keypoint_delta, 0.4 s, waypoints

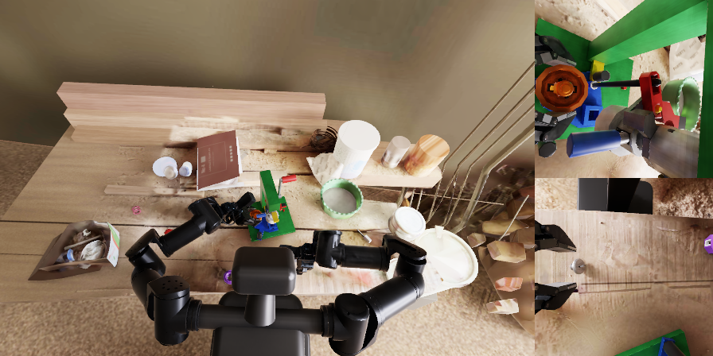R 148 1223 368, -26 97 -1, 3 1 100, 41. L -31 1195 591, 65 71 28, 40 0 -92, 59. Camera 1276, 2 83 56, 100 -2 0

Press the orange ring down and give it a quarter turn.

R500500500500500496500500505 L513501479485499564466500518
